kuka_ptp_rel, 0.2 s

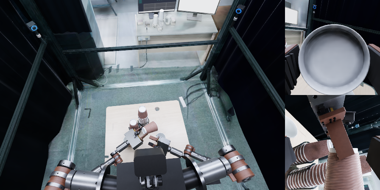R joints -102 64 48 -114 21 1 -80, 262 -44 293, 51 85 -8, 34 -11 94, 72. L joints -72 -90 136 -98 19 -13 -21, 343 2 292, 50 -86 10, -85 -47 23, 61. Camera -83 15 1514, 53 -2 -85, -8 -100 -3

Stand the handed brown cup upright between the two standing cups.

R: PTP_REL {A1 1.06, A2 0.05, A3 -0.34, A4 0.90, A5 0.27, A6 -0.19, A7 0.36}
R: GRIP(72.0)
L: PTP_REL {A1 1.25, A2 -0.79, A3 -1.05, A4 3.38, A5 -0.62, A6 -5.79, A7 1.24}
L: GRIP(57.9)
